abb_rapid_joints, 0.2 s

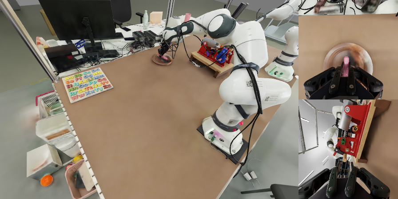R joints 103 -49 -112 -153 51 129 -74, 309 -266 151, -14 99 -5, 19 -2 -98, 41. L joints -40 59 30 -71 -26 134 -10, 761 273 43, 22 3 -98, 2 -100 -2, 19. Camera 4 1086 669, 47 -45 -76, -62 -78 7
T_ROB_R: MoveAbsJ [102.6,-49.1,-112.1,-153.1,51.4,129.0,-74.5], vmax, fine, tool0;
T_ROB_R: g_MoveTo 41.0;
T_ROB_L: MoveAbsJ [-40.1,59.5,30.1,-70.8,-25.7,134.3,-9.6], vmax, fine, tool0;
T_ROB_L: g_MoveTo 18.7;

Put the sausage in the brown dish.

T_ROB_R: g_MoveTo 40.4;
T_ROB_L: MoveAbsJ [-39.3,61.5,29.2,-69.6,-26.5,137.0,-9.1], vmax, fine, tool0;
T_ROB_L: g_MoveTo 0.0;
